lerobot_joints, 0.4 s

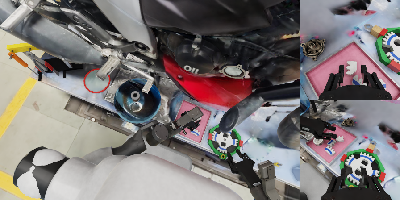R joints -69 44 27 -121 30 -2 29, 251 -268 132, 66 54 -52, 63 -77 0, 33. L joints 10 9 42 -102 -2 32 3, 357 -91 59, 64 -53 -56, -64 -77 0, 35. Camera 106 39 904, 28 12 -95, 38 -92 0
{"right_j1.pos": -68.7, "right_j2.pos": 43.7, "right_j3.pos": 27.0, "right_j4.pos": -121.1, "right_j5.pos": 29.7, "right_j6.pos": -2.2, "right_j7.pos": 29.4, "right_grip.pos": 46, "left_j1.pos": 10.0, "left_j2.pos": 8.5, "left_j3.pos": 41.7, "left_j4.pos": -102.2, "left_j5.pos": -1.9, "left_j6.pos": 31.9, "left_j7.pos": 2.7, "left_grip.pos": 49}

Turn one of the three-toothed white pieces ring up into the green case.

{"right_j1.pos": -68.7, "right_j2.pos": 43.7, "right_j3.pos": 27.0, "right_j4.pos": -121.1, "right_j5.pos": 29.7, "right_j6.pos": -2.2, "right_j7.pos": 29.4, "right_grip.pos": 46, "left_j1.pos": 5.7, "left_j2.pos": 7.1, "left_j3.pos": 42.0, "left_j4.pos": -93.3, "left_j5.pos": -2.2, "left_j6.pos": 27.2, "left_j7.pos": -0.2, "left_grip.pos": 50}
